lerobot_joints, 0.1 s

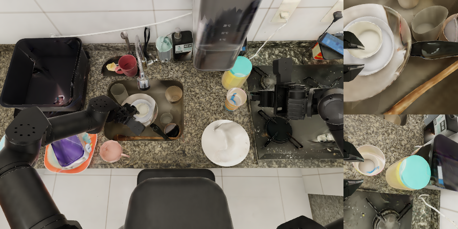R joints -35 -65 28 -105 -117 64 -44, 486 -304 315, 49 19 -85, 16 -98 -13, 29. L joints 100 137 52 -86 -1 7 -25, 485 213 71, 27 -21 -94, -72 60 -35, 24. Camera 150 -1 1048, 33 3 -94, 1 -100 -2
{"right_j1.pos": -34.7, "right_j2.pos": -65.2, "right_j3.pos": 28.2, "right_j4.pos": -105.3, "right_j5.pos": -117.3, "right_j6.pos": 63.9, "right_j7.pos": -43.7, "right_grip.pos": 27, "left_j1.pos": 99.9, "left_j2.pos": 136.8, "left_j3.pos": 51.7, "left_j4.pos": -86.4, "left_j5.pos": -0.6, "left_j6.pos": 7.1, "left_j7.pos": -24.9, "left_grip.pos": 23}

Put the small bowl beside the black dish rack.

{"right_j1.pos": -34.7, "right_j2.pos": -65.2, "right_j3.pos": 28.2, "right_j4.pos": -105.3, "right_j5.pos": -117.3, "right_j6.pos": 63.9, "right_j7.pos": -43.7, "right_grip.pos": 28, "left_j1.pos": 103.0, "left_j2.pos": 139.4, "left_j3.pos": 52.4, "left_j4.pos": -80.9, "left_j5.pos": 0.1, "left_j6.pos": 4.6, "left_j7.pos": -23.0, "left_grip.pos": 24}
